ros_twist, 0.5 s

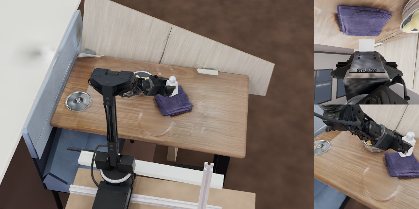R 344 -93 85, 58 -61 -54, 74 67 3, 31. Camera -620 -240 1176, 62 12 -77, 19 -98 0

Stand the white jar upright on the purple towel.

twist: {linear: {x: 0.002, y: 0.001, z: -0.018}, angular: {x: 0.01, y: -0.02, z: 0.02}}
gripper: {position: 0.023}
